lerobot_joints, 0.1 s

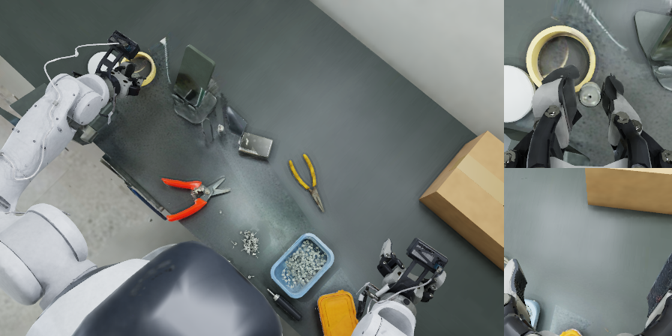R joints -89 -75 91 -126 -74 2 64, 457 -247 214, 80 11 -59, 14 -99 -1, 120. L joints 108 -50 -108 -95 44 -4 -40, 367 536 79, 63 9 -77, 15 -99 0, 22. Camera 195 -22 1308, 15 14 -98, 67 -74 0
{"right_j1.pos": -89.1, "right_j2.pos": -74.5, "right_j3.pos": 91.1, "right_j4.pos": -125.8, "right_j5.pos": -73.9, "right_j6.pos": 1.6, "right_j7.pos": 64.0, "right_grip.pos": 100, "left_j1.pos": 107.9, "left_j2.pos": -49.9, "left_j3.pos": -108.4, "left_j4.pos": -94.7, "left_j5.pos": 44.2, "left_j6.pos": -3.7, "left_j7.pos": -40.2, "left_grip.pos": 18}

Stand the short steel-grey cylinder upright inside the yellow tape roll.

{"right_j1.pos": -89.1, "right_j2.pos": -74.5, "right_j3.pos": 91.1, "right_j4.pos": -125.8, "right_j5.pos": -73.9, "right_j6.pos": 1.6, "right_j7.pos": 64.0, "right_grip.pos": 100, "left_j1.pos": 100.5, "left_j2.pos": -47.8, "left_j3.pos": -106.1, "left_j4.pos": -86.4, "left_j5.pos": 43.6, "left_j6.pos": -5.3, "left_j7.pos": -40.3, "left_grip.pos": 0}
